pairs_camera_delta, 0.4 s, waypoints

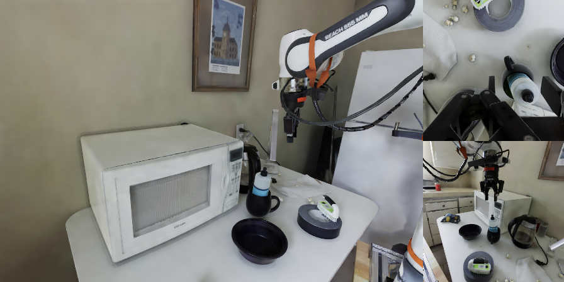R 295 -13 751, 12 93 34, -53 35 -77, 57. Camera 544, 4 -96 -28

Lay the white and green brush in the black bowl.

position x=+97 y=+101 z=+20 rotation rx=-0.6 ry=+27.4 rz=+14.5 grip=-12
